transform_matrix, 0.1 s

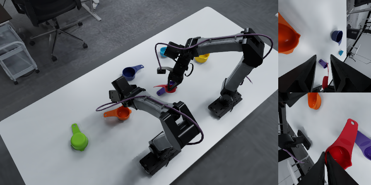R 200 1 130, -15 58 -80, 50 -65 -57, 5. L 302 170 118, 51 -39 -77, 64 -43 64, 34. Camera -193 520 1059, 42 -35 -84, -62 -78 1
right matrix: 0.855 0.496 -0.154 0.200 0.484 -0.653 0.582 0.001 0.188 -0.572 -0.798 0.130; gripper: 0.005
left matrix: 0.583 0.636 0.507 0.302 0.812 -0.430 -0.394 0.170 -0.033 0.641 -0.767 0.118; gripper: 0.034

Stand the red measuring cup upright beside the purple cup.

right matrix: 0.722 0.689 -0.064 0.191 0.621 -0.604 0.499 -0.014 0.306 -0.400 -0.864 0.107; gripper: 0.000
left matrix: 0.418 0.820 0.391 0.289 0.904 -0.333 -0.267 0.192 -0.089 0.465 -0.881 0.100; gripper: 0.028
